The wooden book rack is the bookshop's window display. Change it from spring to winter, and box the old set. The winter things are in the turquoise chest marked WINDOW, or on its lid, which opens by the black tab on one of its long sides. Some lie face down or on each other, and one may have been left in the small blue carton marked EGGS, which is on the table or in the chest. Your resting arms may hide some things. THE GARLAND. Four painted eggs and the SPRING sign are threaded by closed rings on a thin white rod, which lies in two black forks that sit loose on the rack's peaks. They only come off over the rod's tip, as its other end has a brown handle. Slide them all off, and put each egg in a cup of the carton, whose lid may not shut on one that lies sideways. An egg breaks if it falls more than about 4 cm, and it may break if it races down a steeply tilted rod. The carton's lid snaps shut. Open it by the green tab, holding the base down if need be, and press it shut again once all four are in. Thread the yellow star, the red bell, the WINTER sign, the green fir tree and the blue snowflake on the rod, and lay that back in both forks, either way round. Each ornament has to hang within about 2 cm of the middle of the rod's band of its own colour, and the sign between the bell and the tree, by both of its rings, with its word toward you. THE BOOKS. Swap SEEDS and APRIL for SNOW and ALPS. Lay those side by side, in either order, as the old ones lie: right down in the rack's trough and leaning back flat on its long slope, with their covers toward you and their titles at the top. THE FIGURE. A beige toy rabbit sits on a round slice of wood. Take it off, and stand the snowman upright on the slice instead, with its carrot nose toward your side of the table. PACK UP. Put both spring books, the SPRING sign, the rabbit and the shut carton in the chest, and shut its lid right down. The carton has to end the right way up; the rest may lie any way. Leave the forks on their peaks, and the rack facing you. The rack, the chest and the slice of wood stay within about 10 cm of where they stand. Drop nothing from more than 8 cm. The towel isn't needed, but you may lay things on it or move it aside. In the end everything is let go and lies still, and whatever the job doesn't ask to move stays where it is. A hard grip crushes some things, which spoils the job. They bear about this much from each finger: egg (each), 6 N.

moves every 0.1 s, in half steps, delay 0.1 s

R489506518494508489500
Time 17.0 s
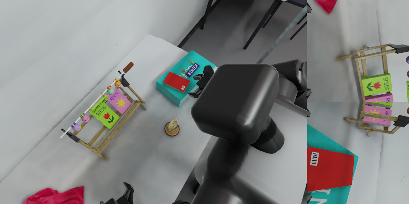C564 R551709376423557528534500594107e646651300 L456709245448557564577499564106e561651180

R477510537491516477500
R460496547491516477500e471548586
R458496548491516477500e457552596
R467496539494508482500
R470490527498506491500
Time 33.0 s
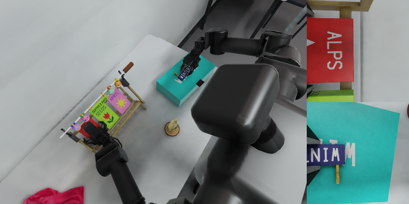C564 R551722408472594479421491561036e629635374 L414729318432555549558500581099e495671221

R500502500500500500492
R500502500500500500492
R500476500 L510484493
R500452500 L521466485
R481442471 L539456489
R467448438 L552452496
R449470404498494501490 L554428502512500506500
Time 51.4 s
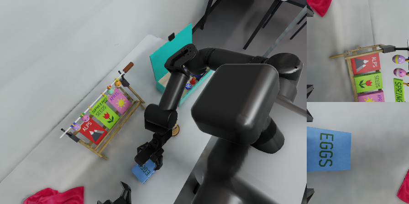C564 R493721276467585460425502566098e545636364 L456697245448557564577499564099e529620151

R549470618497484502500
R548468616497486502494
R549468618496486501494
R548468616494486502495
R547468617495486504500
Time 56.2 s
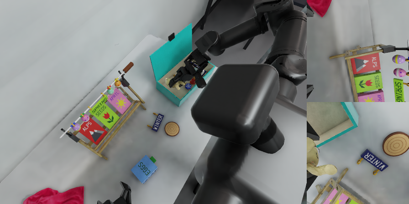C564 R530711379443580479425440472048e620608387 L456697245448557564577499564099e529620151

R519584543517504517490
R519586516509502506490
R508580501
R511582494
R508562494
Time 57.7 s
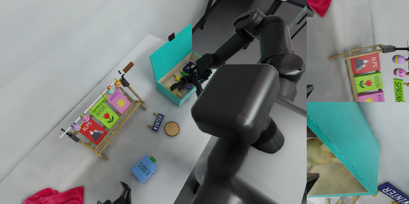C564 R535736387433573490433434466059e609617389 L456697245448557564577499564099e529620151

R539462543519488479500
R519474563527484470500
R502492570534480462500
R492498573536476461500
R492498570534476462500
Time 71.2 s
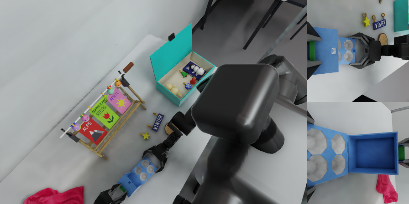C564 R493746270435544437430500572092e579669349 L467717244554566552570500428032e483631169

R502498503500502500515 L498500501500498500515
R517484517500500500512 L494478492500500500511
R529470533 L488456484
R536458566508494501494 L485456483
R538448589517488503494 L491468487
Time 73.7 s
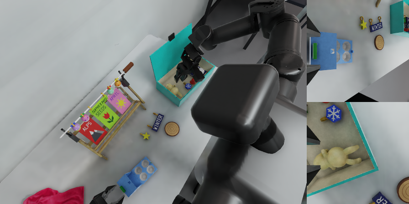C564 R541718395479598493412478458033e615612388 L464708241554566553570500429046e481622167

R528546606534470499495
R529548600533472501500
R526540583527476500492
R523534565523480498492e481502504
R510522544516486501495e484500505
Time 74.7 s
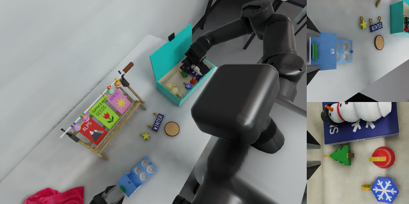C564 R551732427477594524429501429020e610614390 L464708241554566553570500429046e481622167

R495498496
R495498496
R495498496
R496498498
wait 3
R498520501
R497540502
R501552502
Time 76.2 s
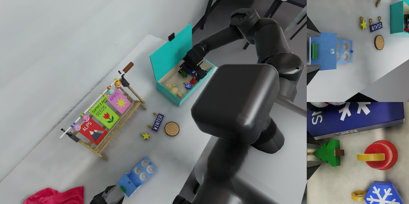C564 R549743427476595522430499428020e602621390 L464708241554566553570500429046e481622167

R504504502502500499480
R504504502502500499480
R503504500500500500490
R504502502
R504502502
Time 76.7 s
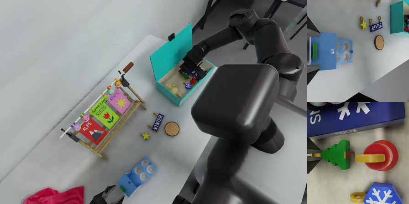C564 R549744427476594522430499428004e602621390 L464708241554566553570500429046e481622167

R504502502
R504502502
R504502502
R504502502
R504502502
R504478502
R504456502
R496426501
R489408496
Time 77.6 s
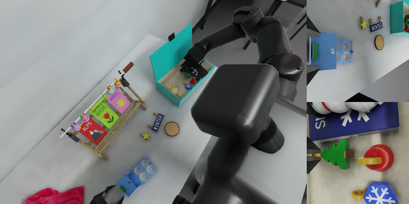C564 R551739427477595522430500428004e605618390 L464708241554566553570500429046e481622167

R478410467502496503496
R468420437502494503496
R462438404500490503496
R459446394500490503496
R459452386498490501496
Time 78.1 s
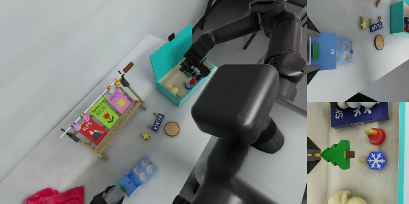C564 R545720412477595522434501425005e616610388 L464708241554566553570500429046e481622167

R457452388500488503496
R459454386500488503496
R461456387498490501496
R457462385498488501496
R453470383500488503496
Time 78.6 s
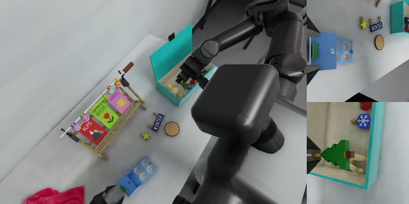C564 R536709383475595520440501420005e615609389 L464708241554566553570500429046e481622167

R451484380500488503496
R451496377498488501496e413516517
R453512378497486500496e395522513
R451520382499486498496
R449532386499488498496
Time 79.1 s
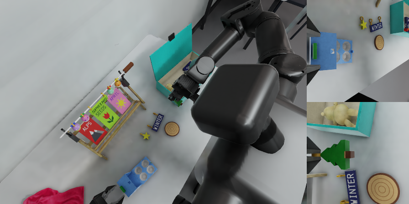C564 R523708354472594518448501415005e596615391 L464708241554566553570500429046e481622167

R450542388497488500496
R447550395498488501496
R446554393500490500496
R447554395499490498496
R447552395499490498496
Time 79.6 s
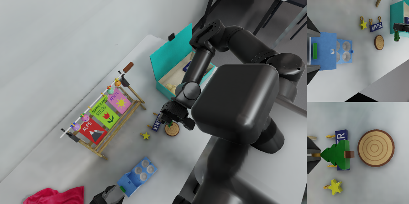C564 R509719327470594515456500410005e568629383 L464708241554566553570500429046e481622167

R447552398500490500496
R447552395498490501496e414542417
R457554415500492500496e434536424
R467558435500494500496
R483564463
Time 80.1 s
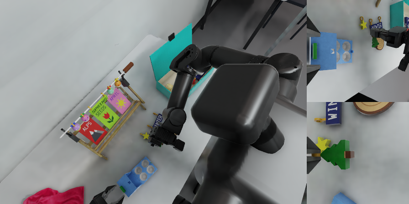C564 R496732303469594512463500407005e548640365 L464708241554566553570500429046e481622167

R495568484
R503554498
R504538499
R502518499e511518492
R502506499e510514497
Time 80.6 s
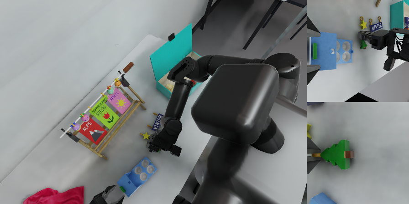C564 R495745300469594512464500407005e547647357 L464708241554566553570500429046e481622167

hold
hold
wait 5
R500498500500498500514
R500498500500498500513
R502472499500500500510
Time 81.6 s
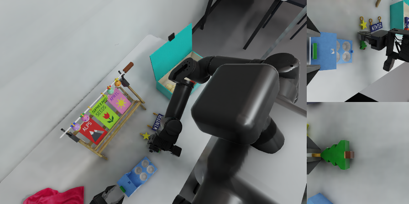C564 R495745300469594512464500407010e548648358 L464708241554566553570500429046e481622167

R503448498
R508418507499500498500e514476539
R513400518498502497500e521466552
R518386534494506495500
R523380545492508493500
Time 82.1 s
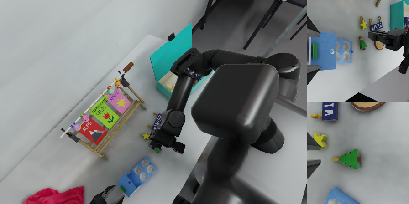C564 R499728302473596511463500407016e552642366 L464708241554566553570500429046e481622167

R532400571490518497500
R544420587487528499500
R562452604483538500508
R565470609481544504508e639450564
R572492611480548503506e646452546
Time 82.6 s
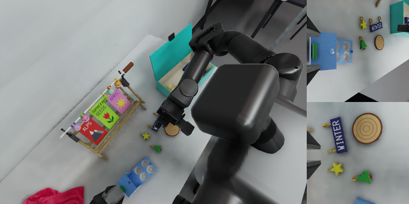C564 R510708323477597505442490419021e573630384 L464708241554566553570500429046e481622167

R570502612481548504500
R571510614481550504506
R575512611481552504506
R573512613482552503500
R572514611482550503500
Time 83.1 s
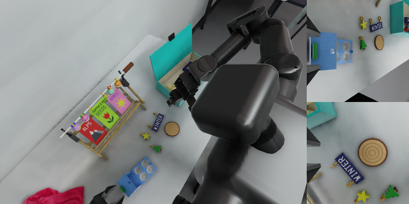C564 R528709351472596497414474456029e610618389 L464708241554566553570500429046e481622167

R571514614482550506506
R573514615482552506506
R574514617482552503500
R571514617482550503500
R571518614481552501508
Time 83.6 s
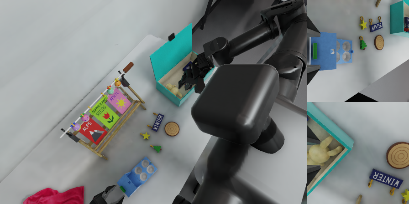C564 R545713379466594494406466505035e630607382 L464708241554566553570500429046e481622167

R573522613479554498508
R576534603471554491505
R577544595468554487500
R562552561469542478500
R550556530468530474500
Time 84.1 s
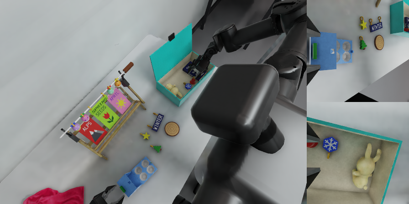C564 R564721404468594486419481556042e631607381 L464708241554566553570500429046e481622167

R526542511475518483500
R520530510486512488500
R511516502492506493500
R502506499
hold
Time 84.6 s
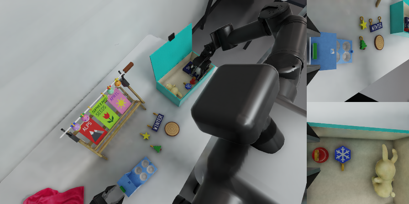C564 R570728408477594475427500568042e624613385 L464708241554566553570500429046e481622167

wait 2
R499520496500502500500
R498540494500504500500
R498552491500506500500
R500552493500506500500
R502540493
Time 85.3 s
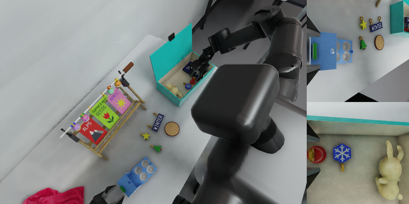C564 R569736407476594476429499571042e620616386 L464708241554566553570500429046e481622167

R501526494499502498500
R499514498500502500475
R499508498500500500475
R500504500500500500483
R499502498500500500492
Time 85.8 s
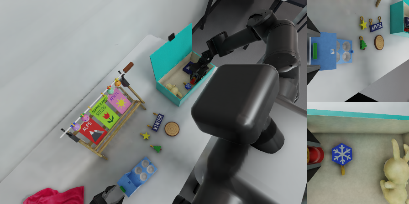C564 R569741406476594476430500572026e618619386 L464708241554566553570500429046e481622167

R499502498500500500492
R499502498500500500492
R499476498
R499452498
R492422499
R486406495
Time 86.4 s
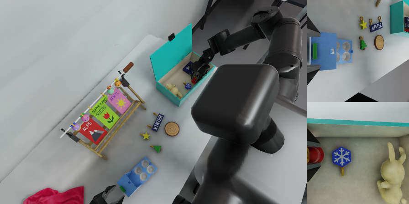C564 R570735405477594476430501572026e621615385 L464708241554566553570500429046e481622167

R464412462501494504490
R448424429501490504490
R434438400500486503490
R433448395500486503490
R431454389500484503490
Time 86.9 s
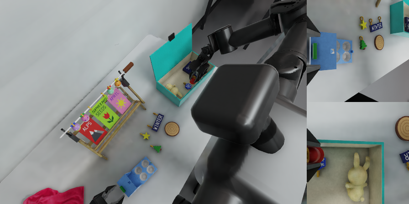C564 R561717390479594475426501567026e631607382 L464708241554566553570500429046e481622167

R432458391500484503490
R429468386500484503490
R427478385501484504490
R429492381498482504490
R431504382500482503490
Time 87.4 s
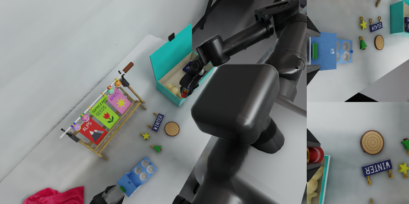C564 R544710362482594472418501557026e623610385 L464708241554566553570500429046e481622167

R432518384500484503490
R435528381498484501490e372544522
R439542386497484500490e364550511
R438548396500482500490
R441552397500484500490
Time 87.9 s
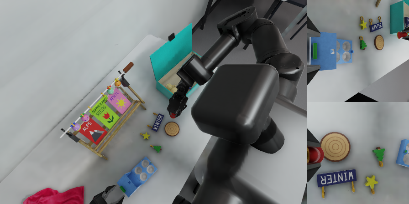C564 R528717333485594470411500546026e595622389 L464708241554566553570500429046e481622167

R442554391500484500490
R451556407498488501490
R459558421498490501490
R478564457
R491568477
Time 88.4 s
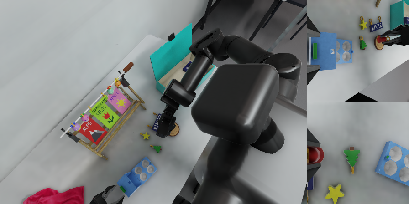C564 R515732312487594468407500536026e571637381 L464708241554566553570500429046e481622167

R502558496
R503540498
R502520499
R500506500
hold
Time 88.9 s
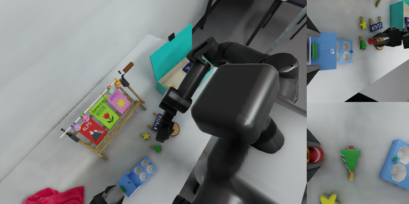C564 R515742310488594468407500536026e569642376 L464708241554566553570500429046e481622167

hold
R499498498500500500514
R499498498500500500513
R500476503500500500510
R501452504
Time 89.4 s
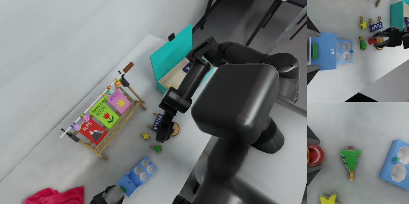C564 R515741310489594468407501536036e569641377 L464708241554566553570500429046e481622167

R502424516501496502500
R506408525501494502500
R513400545501486502500
R522398561502478503500
R535424588504472505500
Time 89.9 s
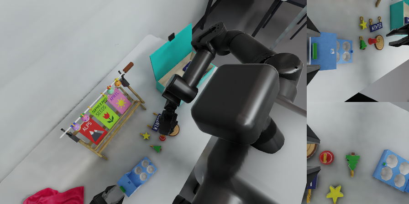C564 R519721316492594467404501528038e574629385 L464708241554566553570500429046e481622167

R546448603504466502500
R557474617506464498506
R552484618506462501506
R556496623506464501500
R555498621506466501500
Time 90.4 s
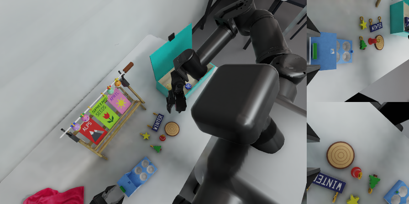C564 R531711341501595468400499492043e593611392 L464708241554566553570500429046e481622167

R555500618504464499500
R554500617503464500500
R553504620506464501509
R555508618506464501509
R554518614504464499506
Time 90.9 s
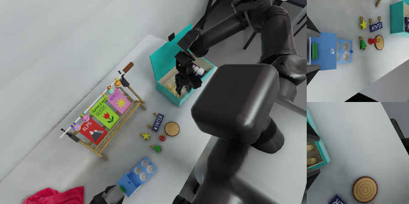C564 R546711370512596473410499456048e602607392 L464708241554566553570500429046e481622167

R551528614504464499500e464496504
R543550592503470500500
R537570580504476499500
R528574549502484496500
R520566527500490497500
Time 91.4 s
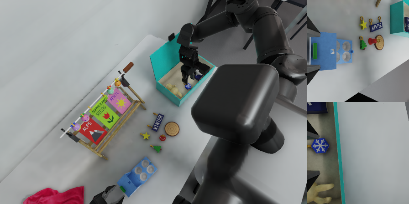C564 R558723394517596480426499433052e593610392 L464708241554566553570500429046e481622167

R513548515500492500500
R510532510
R504516505
R501506502
hold
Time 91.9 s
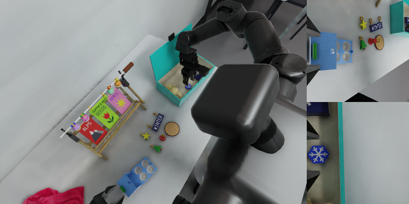C564 R560732398519596481429500429052e586615391 L464708241554566553570500429046e481622167

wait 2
R500520497
R502540496500498500500
R506550495
R506552495
R508540497
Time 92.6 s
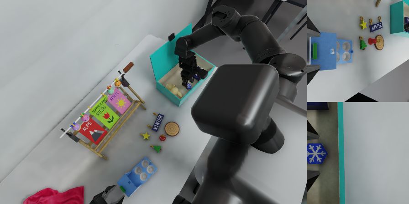C564 R560740397518596481430499429052e583619390 L464708241554566553570500429046e481622167

R508526497
R504514499
R503506498
R502502499500500500477
R502502499500500500477
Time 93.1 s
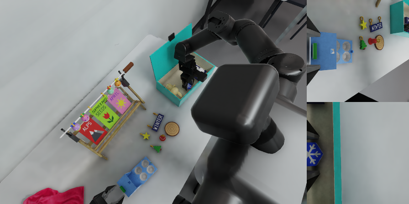C564 R561745397519596481430500429048e580623389 L464708241554566553570500429046e481622167

R503502500500500500485
R503502500500500500493
R503502500500500500492
R503502500500500500492
hold
hold
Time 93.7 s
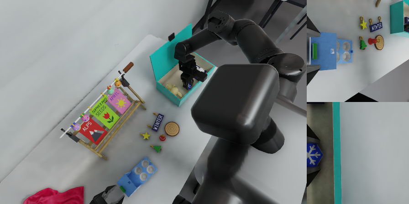C564 R561745397519596481430499429037e581622389 L464708241554566553570500429046e481622167

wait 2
R503478500
R503452500
R493422498
R486408495
R463408467500498503490
R445414442501496502490
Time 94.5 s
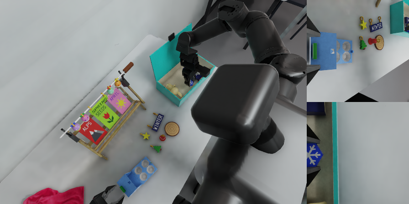C564 R561729395520596481430501429037e588613392 L464708241554566553570500429046e481622167

R429422421500494503490
R427430415500494503490
R428438406500494503490
R429444401500492503490
R436458393500492503490
